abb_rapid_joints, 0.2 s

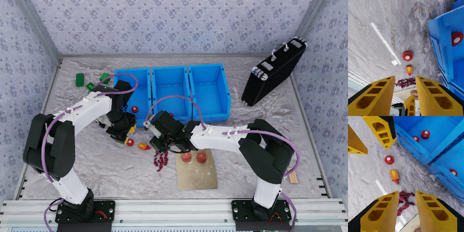R joints 56 103 62 -14 3 3, 252 59 72, 36 45 -82, 79 -62 1, 31. L joints -23 97 67 -61 9 -86, 263 173 81, -7 -14 -99, 90 -43 -1, 38. Camera -164 -2 934, 52 0 -86, -1 -100 0
T_ROB_R: MoveAbsJ [56.4,103.0,62.3,-13.8,3.1,3.4], vmax, fine, tool0;
T_ROB_R: g_MoveTo 31.5;
T_ROB_L: MoveAbsJ [-22.7,97.2,67.5,-60.8,8.7,-85.9], vmax, fine, tool0;
T_ROB_L: g_MoveTo 37.7;

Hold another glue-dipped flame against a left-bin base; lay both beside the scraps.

T_ROB_R: MoveAbsJ [55.3,95.6,56.4,-16.2,11.5,15.9], vmax, fine, tool0;
T_ROB_R: g_MoveTo 31.9;
T_ROB_L: MoveAbsJ [-23.8,97.2,73.1,-69.2,6.9,-72.5], vmax, fine, tool0;
T_ROB_L: g_MoveTo 37.3;
